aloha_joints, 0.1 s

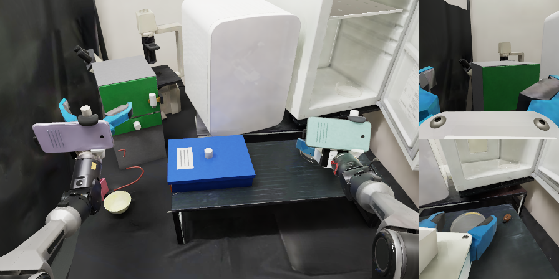R joints -13 71 -38 -21 -9 158, 438 -375 183, 90 -24 -35, -26 -96 -1, 105. L joints -3 85 -50 -5 -43 144, 526 253 332, 96 -4 28, -4 -100 -2, 135. Camera -219 32 744, 79 -9 -61, -12 -99 -1
[-0.050, 1.478, -0.866, -0.087, -0.745, 2.512, 1.00, -0.234, 1.246, -0.664, -0.373, -0.155, 2.757, 0.78]

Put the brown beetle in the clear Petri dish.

[-0.050, 1.478, -0.866, -0.087, -0.745, 2.512, 1.00, -0.240, 1.229, -0.797, -0.443, 0.032, 2.834, 0.78]
